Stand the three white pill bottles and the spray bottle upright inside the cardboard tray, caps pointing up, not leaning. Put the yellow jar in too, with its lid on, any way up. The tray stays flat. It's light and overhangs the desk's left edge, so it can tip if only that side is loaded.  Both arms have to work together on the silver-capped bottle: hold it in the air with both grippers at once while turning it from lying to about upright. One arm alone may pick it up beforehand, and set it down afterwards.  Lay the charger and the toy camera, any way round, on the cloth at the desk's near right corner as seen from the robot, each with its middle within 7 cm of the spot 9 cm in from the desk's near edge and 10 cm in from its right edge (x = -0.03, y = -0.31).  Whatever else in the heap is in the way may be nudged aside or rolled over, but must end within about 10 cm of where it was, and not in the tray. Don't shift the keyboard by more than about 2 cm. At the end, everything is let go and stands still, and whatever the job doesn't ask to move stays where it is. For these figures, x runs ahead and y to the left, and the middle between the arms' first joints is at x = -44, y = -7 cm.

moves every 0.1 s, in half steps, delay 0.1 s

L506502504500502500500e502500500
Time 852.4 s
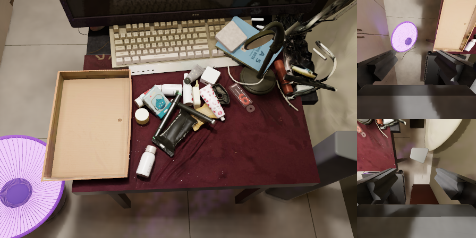C566 R635623307502600501600498506074e670587269 L396625296501600499600499508075e369592255

L523506517502510498500e506500504
L549518532504522494500e514500509
L572528543506530492500e520502511
L594538552508538492500e525502515
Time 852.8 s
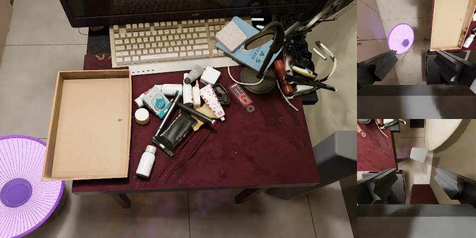C566 R635623307502600501600498506074e670587269 L404629299504600499600496495075e371593256

L608546557510544492500e531500517
L621554560512550491500e535502518
L629560558514554491500e539500520
L634564554516556493500e541500520
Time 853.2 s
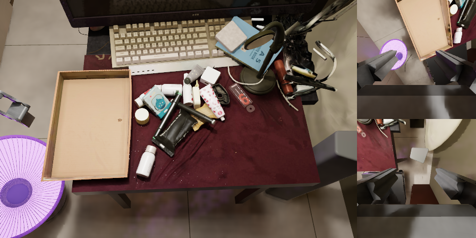C566 R635623307502600501600498506074e670587269 L432643312512599504588491454075e379593259

L632564548518556495500e543500520
L630566544520558495500e545500518
L622562540522556497500e543498516
L613558533522552499500e541498516
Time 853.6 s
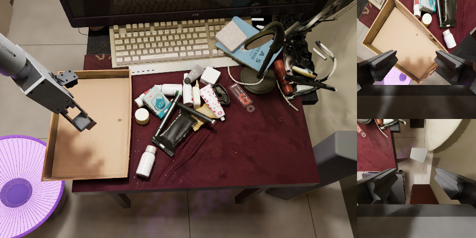C566 R635623307502600501600498506074e670587269 L456657319518598510563496422075e387593262

L599548529522548499500e538498512
L585540524520542499500e532498509
L567532519516534499500e526498507
L549520514514526499500e520498505
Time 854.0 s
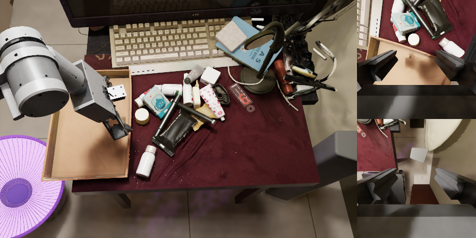C566 R635623307502600501600498506074e670587269 L475669324524596516532508406075e394593265

L530508509508514498500e510498502
L510498506e506498502
L502492506
L502492506
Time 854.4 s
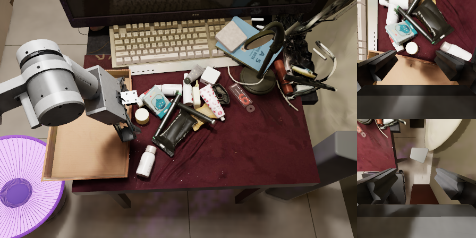C566 R635623307502600501600498506074e670587269 L480672325525595518523512404075e397593265

L500492508
L500492508
L500492506
L500492506
L500492506
L502492506
L500492506
L500492506
L500492506
L500494506
L500494506
L500492506
L504498510502498500472
L505504512502498500472
L507504512502500498480
L505504512
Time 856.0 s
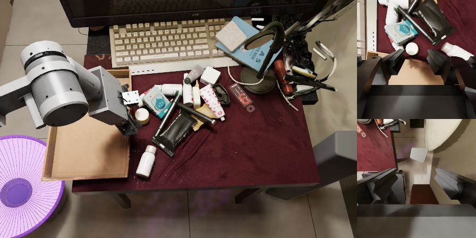C566 R635623307502600501600498506074e670587269 L481674326526595519524513404042e398594265

L506504510
L506502510
L504500510
L504500510
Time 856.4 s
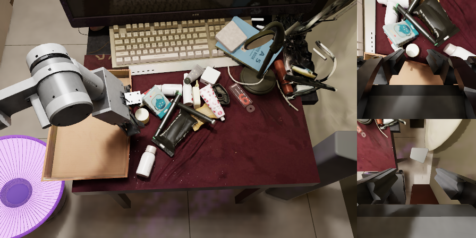C566 R635623307502600501600498506074e670587269 L482676327526595519524513404046e399594265

L504498510502498498500
L504498510
L504498508
L504498508
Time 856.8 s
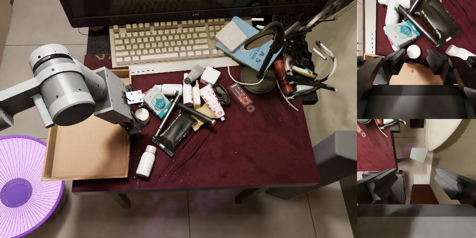C566 R635623307502600501600498506074e670587269 L483677328526595519524513404046e400594265

L502498508
L502496508
L502496508
L504496508
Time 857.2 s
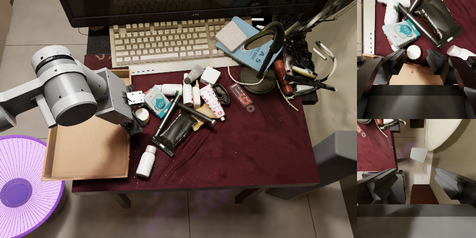C566 R635623307502600501600498506074e670587269 L483678328526595519524513404046e400594265

L504496508
L502496508
L502496508
L502496508
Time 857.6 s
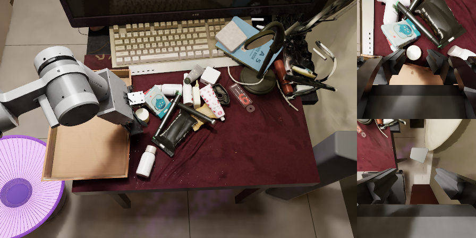C566 R635623307502600501600498506074e670587269 L483679328526595519524513404046e401594265

L504496508
L502496508
L502496508
L502494506
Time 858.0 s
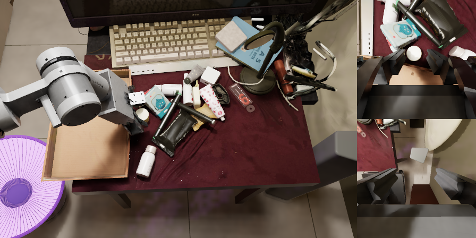C566 R635623307502600501600498506074e670587269 L483680329526595519524513404046e402594265

L502492506
L500492506
L500492506
L500492506
L502492506
L502492506
L500496504
L500496504
L500494504
L500494504
L500496504
L502496504
L502496504
L500496504
L500494504
L500494504
L500496502
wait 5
L500508502
L500518502
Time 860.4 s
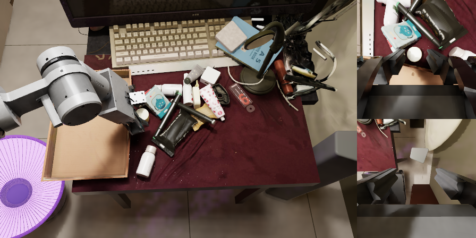C566 R635623307502600501600498506074e670587269 L484680329526594520524513404046e402594265

L498518504
L500512502
L500510500
L500510500
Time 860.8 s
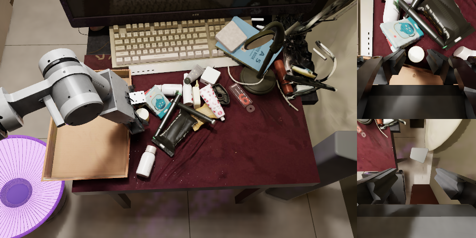C566 R635623307502600501600498506074e670587269 L484682330526594520525513404046e402594265

L502506494
L504502490
L504502490
L504500490
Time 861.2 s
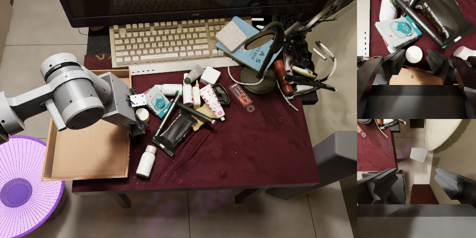C566 R635623307502600501600498506074e670587269 L484683329527594520525514404046e402595264

L502500490
L502500492
L502500494
L502500494
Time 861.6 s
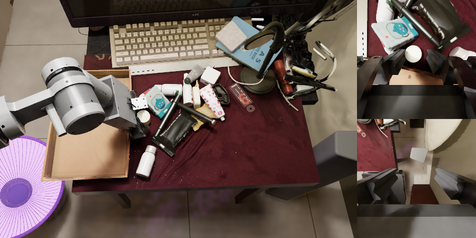C566 R635623307502600501600498506074e670587269 L485683327527594520525514404046e402596263

L502500494
L502500494
L502502494
L502502496
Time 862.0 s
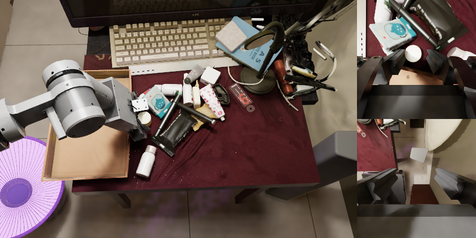C566 R635623307502600501600498506074e670587269 L485683326526594520524514404046e402596263

L502500496
L502500496
L502500494
L502500494
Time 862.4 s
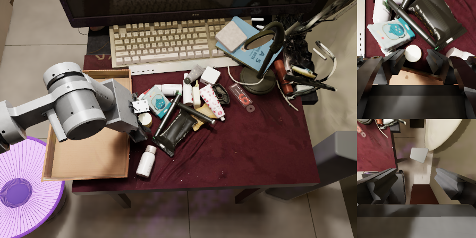C566 R635623307502600501600498506074e670587269 L486683325527594520525514404046e402597262

L502500496
L502500496
L500498498
L500496500
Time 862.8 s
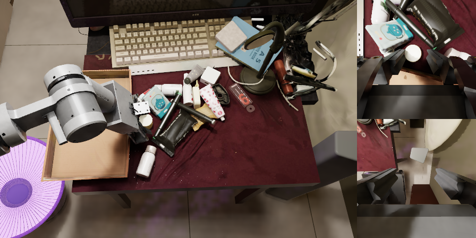C566 R635623307502600501600498506074e670587269 L486683325527594520524514404046e402597262

hold
hold
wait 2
L500502502494506506500
L500504504487512511500
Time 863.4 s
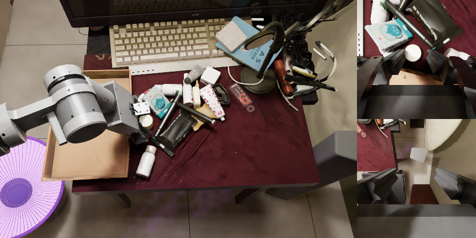C566 R635623307502600501600498506074e670587269 L486683324525595518522512403046e405595264

L502500508485514513500
L502502508485514513500
L504500506485514511500
L504500506487516511500
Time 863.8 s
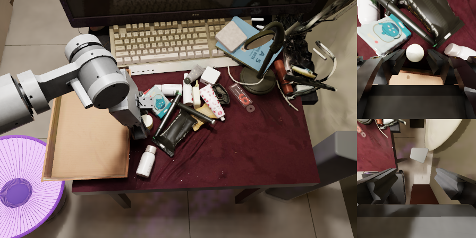C566 R635623307502600501600498506074e670587269 L485684325517599504510503401046e415589271

L506506506494508508500
L504512504
L504508500500500500495
L500502500500500500495
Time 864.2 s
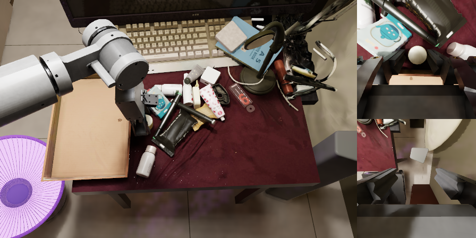C566 R635623307502600501600498506074e670587269 L486686326513599501507500400046e422585273

L500500500500500500491
L500500500500500500491
L500500500500500500491
L500500500500500500491
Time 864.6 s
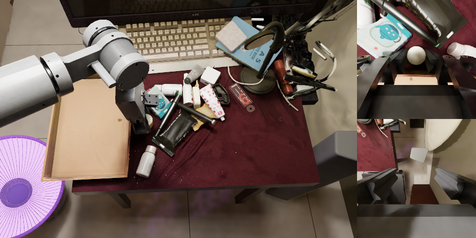C566 R635623307502600501600498506074e670587269 L486686326513599501507500400034e422585273

L500500500500500500491
L500500500500500500495
L500500500500500500495
L500488500500500500495
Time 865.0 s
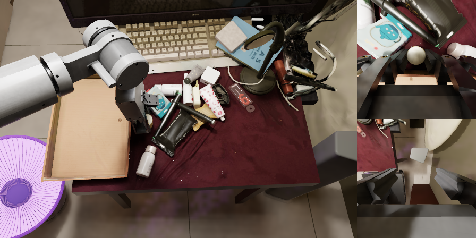C566 R635623307502600501600498506074e670587269 L486686326513599501507500400033e422584273

L500476500500500500505
L500472500
L500472502
L498472502
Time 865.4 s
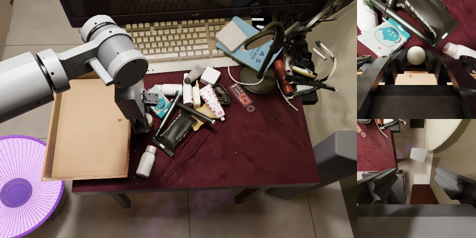C566 R635623307502600501600498506074e670587269 L486681326513599501506500400033e421584274

L500470502
L500472500
L500472500
L496474500
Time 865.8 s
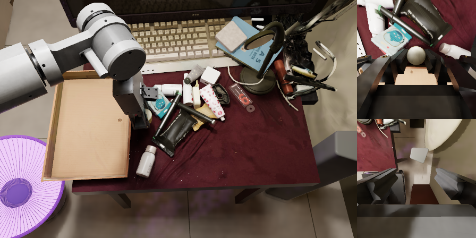C566 R635623307502600501600498506074e670587269 L486675326513599501506500400033e419582276

L494472498
L492472498
L492474498
L496484498
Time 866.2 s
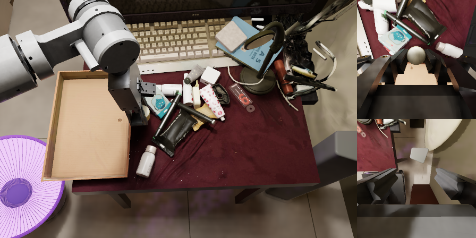C566 R635623307502600501600498506074e670587269 L485669325513599501506500400033e416581277

L500494500
hold
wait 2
L496500500500504500500e494498502
L486500501502516500500e480496503
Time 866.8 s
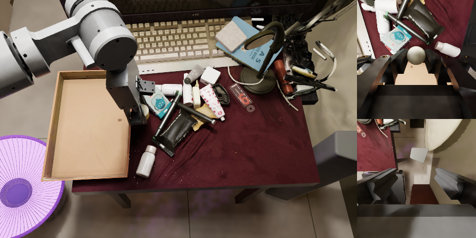C566 R635623307502600501600498506074e670587269 L484668325513599501506500400033e415581277

L472502501506530500500e460492506
L456506494508542500500e442490507
L445512483508552502500e432486507
L431518469506558504500e424480507
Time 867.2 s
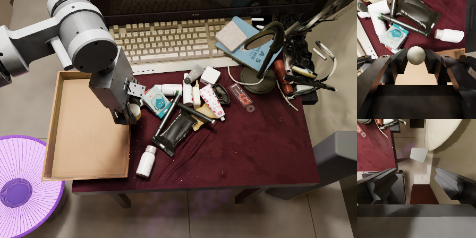C566 R635623307502600501600498506074e670587269 L478668324513599502479505402033e406579279

L426522457502560504500e422478502
L421526442498560504500e422476498
L419530432496556504500e424476497
L421528428494550504500e432476493
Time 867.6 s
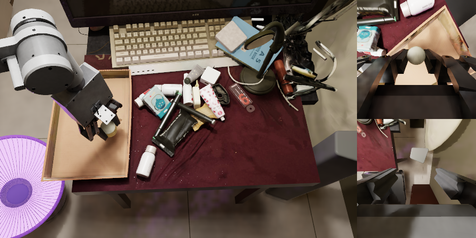C566 R635623307502600501600498506074e670587269 L462673314511599497437505423033e390574279

L429524431492542502500e442478491
L445518443492530500500e456484492
L467510466494516500500e476490495
L487504487e492496500
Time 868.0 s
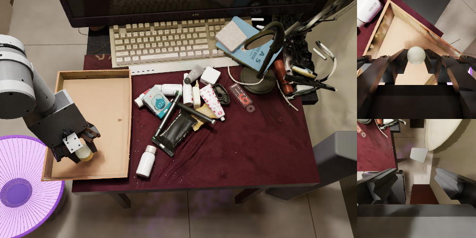C566 R635623307502600501600498506074e670587269 L449678301508599489418501443033e379570278

hold
hold
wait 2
R488506505500502502500e492504502
R453524518500506508500e472516503
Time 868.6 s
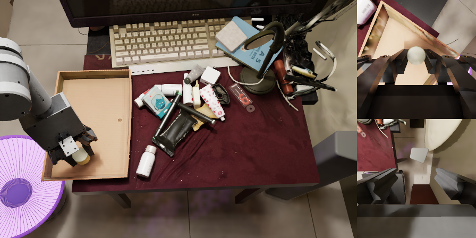C566 R635623307502600500600498505074e667589269 L448678300508599488417500444033e378570277

R404548532499512514500e444530505
R360568542497516520500e416542506
R322582544497520522500e390548503
R286594536497522522500e368548496
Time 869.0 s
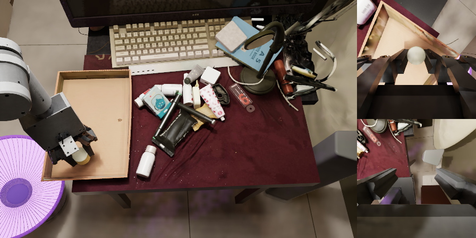C566 R612635314491600500599509494074e655594269 L448678300508599488417500444033e378570277

R263600523495520520500e352544487
R248600502495518518500e343534479
R243592480499516514500e343524467
R248580458501512512500e346514459
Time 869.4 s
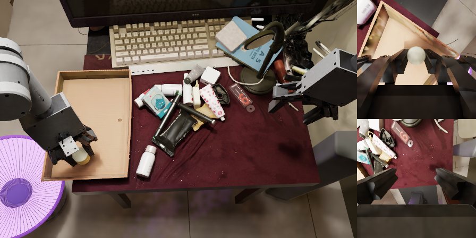C566 R562656318477597500595522477074e625603266 L448678300508599488417500444033e378570277

R260566441504506510500e354502451
R279550430506504508500e368492448
R307532423508502506500e388488449
R343518429508498506500e410486452
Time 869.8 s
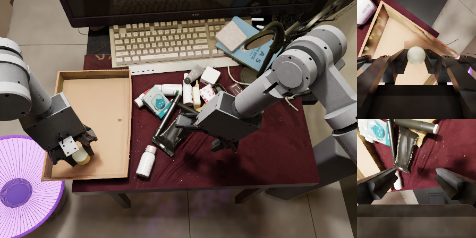C566 R513670306471596504592529472074e596603256 L448678300508599488417500444033e378570277

R385508441506496506500e436488461
R432504463504498504500e465492476
R475502485e486498489
R496500498
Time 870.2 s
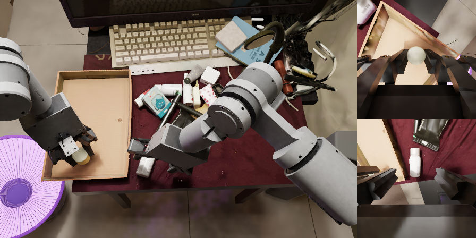C566 R491672295468594508591533475074e583601249 L448678300508599488417500444033e378570277

hold
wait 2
R496510502500500500495 L500506500
R492522506500500500495 L500510500
R492524506500500500491 L502510500
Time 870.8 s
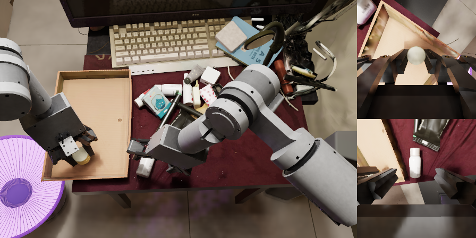C566 R491674296468594508591533474072e583601250 L448679300508599488417500444033e378570277

R492520506500500500491e505494520 L500510500
R492522506500500500491e507492524 L500508500
R492526510502500500491 L500508500
R490526508500502500491 L500508500
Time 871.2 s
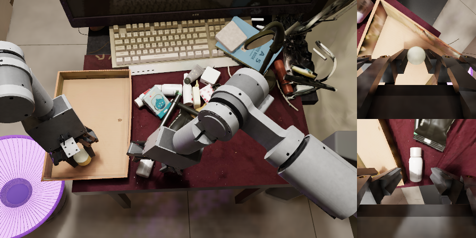C566 R489680297468594508591533474057e583599252 L448681300508599488417500444033e378571277

R494514504500500500491 L500506500
R496510502500500500493 L500506500
R494514502e503494516 L500508500
R494514502e503494518 L500510500
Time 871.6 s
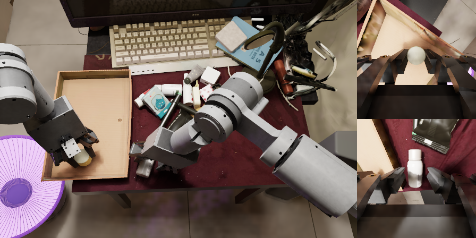C566 R488683297468594508591533474045e582598253 L448682300508599488417500444033e379572277

R494510500 L500510500
R498506502500500500495 L500506500502500500514
R498502500500500500495 L500502500500500500513
R500500500500500500491 L500500498500500502510
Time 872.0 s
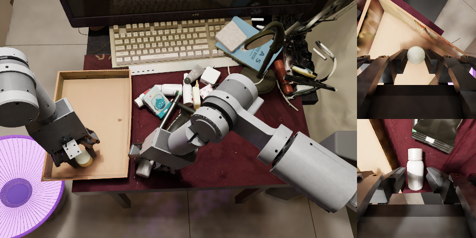C566 R488685298468594508591533474040e582597255 L448684300508599489417500444043e379572277

R500500500500500500491
R500500500500500500491
R500500500500500500491
R500500500500500500495
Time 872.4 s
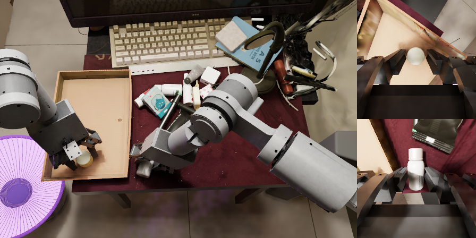C566 R488685298468594508591533474036e582597255 L448684300508599489417500444044e379572277

R500500500500500500495
R500488500500500500495 L500492500
R500476500500500500505 L500484500
R500472500 L500478502
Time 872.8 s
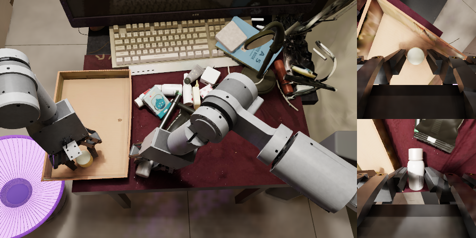C566 R487682298468594508591533474035e582597256 L448683300507599489417500445044e379572277

R500474500 L500478502
R500478500e511496519 L500482500
R500478502e511496521 L500480500
R502474502 L500474502
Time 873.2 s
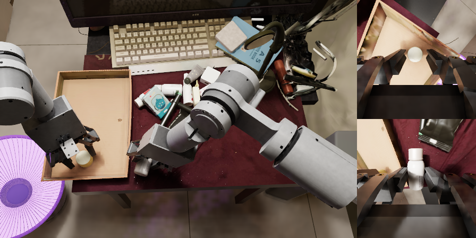C566 R487678298468594508591533474035e583597257 L448679299507599489417499445044e378570277

R502472502 L500472502
R500472500 L500472500
R500478500 L500476500
R500488500 L500488500
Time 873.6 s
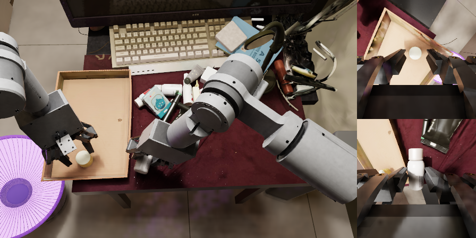C566 R487672298468594508591533474035e583596259 L448673300507599489417499445044e377568278

hold
hold
hold
R504496498502492500500 L508496498492494496500
R510492496502484498500 L518492497486490491500
